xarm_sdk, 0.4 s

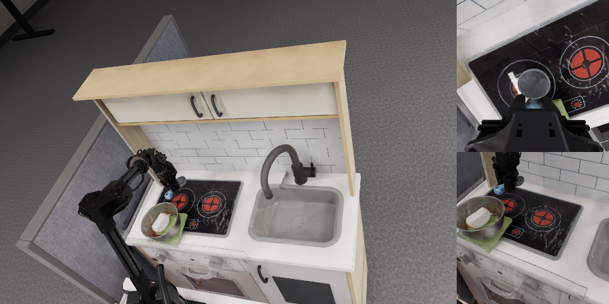R 329 114 140, -1 1 -100, -38 -93 -1, 19. Camera -185 -508 952, 57 42 -70, 28 -91 -31
arm.set_servo_cartesian([329.3, 113.6, 140.1, -179.6, 0.8, -22.2])
arm.set_gripper_position(308)

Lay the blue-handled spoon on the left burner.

arm.set_servo_cartesian([330.8, 141.0, 114.1, -179.6, 0.7, -23.2])
arm.set_gripper_position(0)
